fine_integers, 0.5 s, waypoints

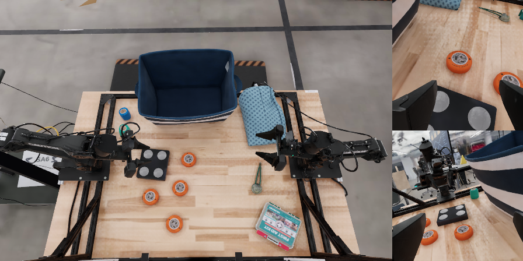R 24 -223 204, 17 99 0, 96 -17 -24, 80. L 7 205 154, 11 -85 -51, -97 -20 11, 55. Camera -301 9 1037, 42 0 -91, -1 -100 -1
2441,-22309,20432,-14181,-9308,-11606,7980,706,20539,15350,17888,-13679,9049,5474

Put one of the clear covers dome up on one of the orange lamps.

2448,-22310,20432,-14180,-9314,-11617,7980,3585,18672,10217,24413,-14557,4372,5416
